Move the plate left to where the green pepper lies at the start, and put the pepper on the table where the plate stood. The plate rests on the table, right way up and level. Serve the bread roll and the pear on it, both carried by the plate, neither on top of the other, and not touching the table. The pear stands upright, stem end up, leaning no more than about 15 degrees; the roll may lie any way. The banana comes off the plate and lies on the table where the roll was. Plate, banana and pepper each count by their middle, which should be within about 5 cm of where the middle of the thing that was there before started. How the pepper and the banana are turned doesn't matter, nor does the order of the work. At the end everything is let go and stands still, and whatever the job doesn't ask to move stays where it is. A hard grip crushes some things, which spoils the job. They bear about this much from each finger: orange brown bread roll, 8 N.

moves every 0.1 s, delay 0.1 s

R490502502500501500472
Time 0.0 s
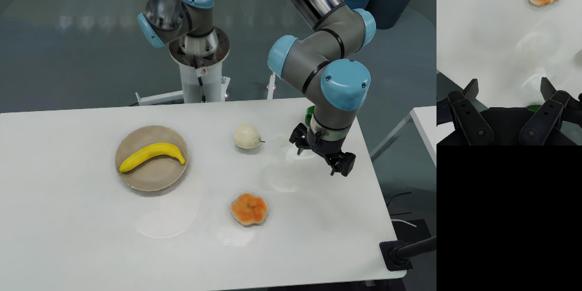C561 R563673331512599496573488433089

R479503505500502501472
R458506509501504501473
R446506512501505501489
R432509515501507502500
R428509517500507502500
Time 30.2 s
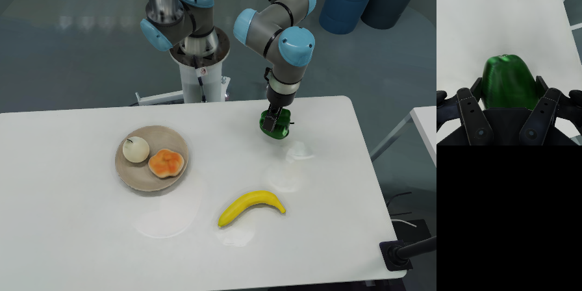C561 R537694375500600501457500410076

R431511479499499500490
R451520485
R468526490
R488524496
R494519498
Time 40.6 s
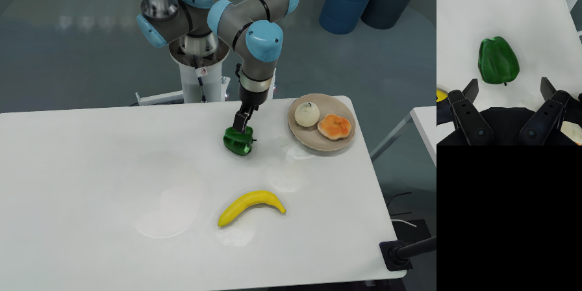C561 R519689370499600499453498412088

R490510494
R494504497
R499500499
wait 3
R500509499
R501519499
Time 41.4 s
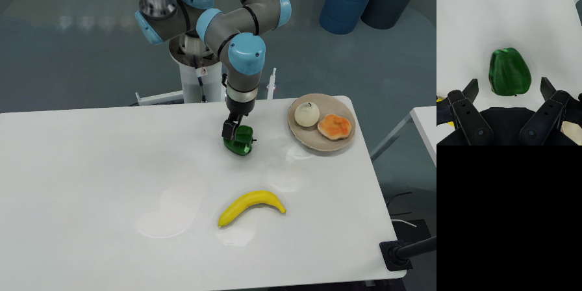C561 R517692368500600500453500412088

R501531501
R500536501
R500531501
R500523501
R500510501500500500462
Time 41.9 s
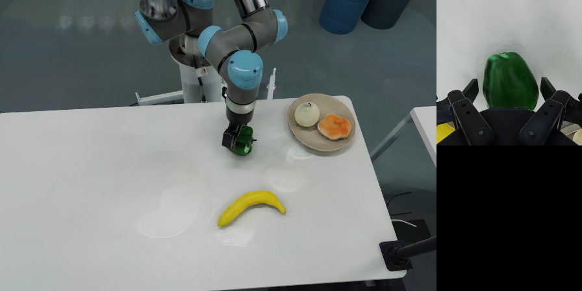C561 R517705368500600500453500412088

R499503501500500500462
R500499501500500500463
R499500501500500500473
R500500501500500500474
R500500500500500500474
R498490500
R496480500
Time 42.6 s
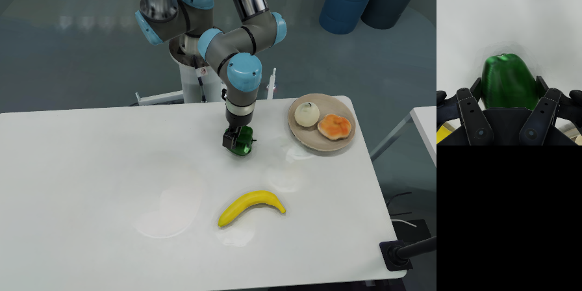C561 R517705369500600500453500412077

R479472495
R463472490
R441479485
R433485483
R425493482
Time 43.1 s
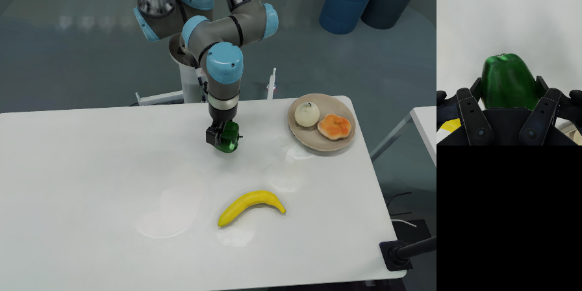C561 R499695364500600500453500412077

R425496481
R425500482
R425501482
R429507483
R433513483
